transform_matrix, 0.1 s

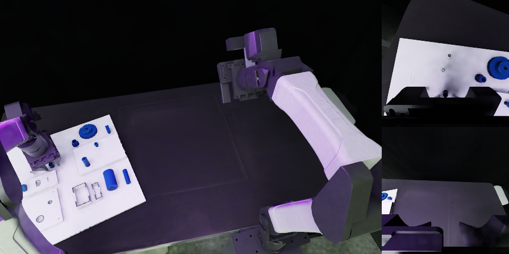R 336 -249 222, 74 1 -67, 0 -100 -1, 73. L 373 329 21, 37 15 -92, 36 -93 -1, 31. Camera -131 8 719, 61 -16 -78, -25 -97 0
right matrix: 0.673 0.002 0.739 0.336 -0.006 -1.000 0.008 -0.249 0.739 -0.010 -0.673 0.222; gripper: 0.073
left matrix: 0.857 0.355 0.372 0.373 0.322 -0.935 0.150 0.329 0.401 -0.009 -0.916 0.021; gripper: 0.031

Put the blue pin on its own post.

right matrix: 0.674 0.002 0.739 0.336 -0.006 -1.000 0.008 -0.249 0.739 -0.010 -0.674 0.222
left matrix: 0.852 0.347 0.391 0.380 0.315 -0.938 0.147 0.332 0.418 -0.002 -0.909 0.024
